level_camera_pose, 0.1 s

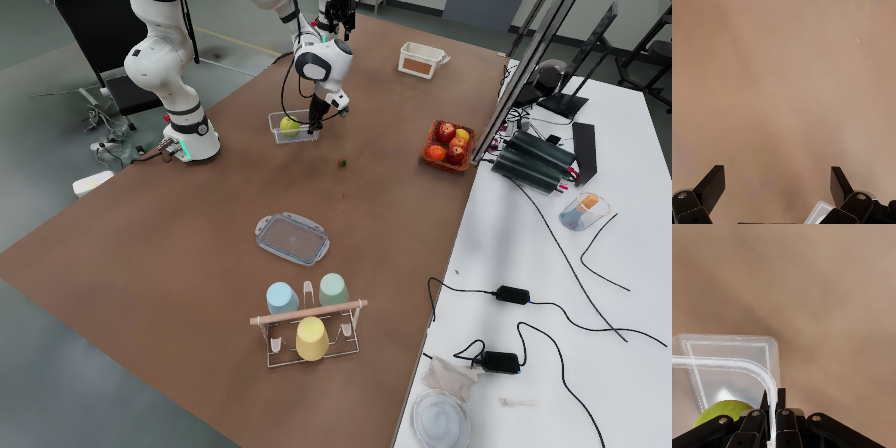R -64 708 985, -31 95 8, 24 16 -96, 6. L 39 485 1321, 0 100 1, 69 1 -72, 88. Camera 772, 5 81 59, 100 -6 0
R484677496469595508524516404006 L510621580500600501569501428088

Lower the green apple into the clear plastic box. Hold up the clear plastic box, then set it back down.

R484679497469595508524515404000
